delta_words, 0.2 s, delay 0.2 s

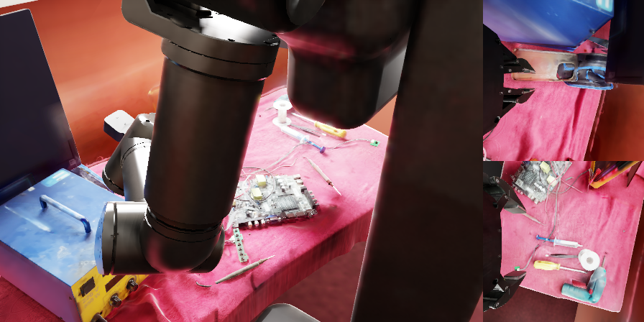R 196 560 1007, 0 100 0, 62 0 78, 107. L -208 637 744, -36 90 24, 55 0 84, 30. Camera 677, 0 58 81, 100 0 0

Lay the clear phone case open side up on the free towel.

R right 0 L down 10 away 1 cw 1 open 1
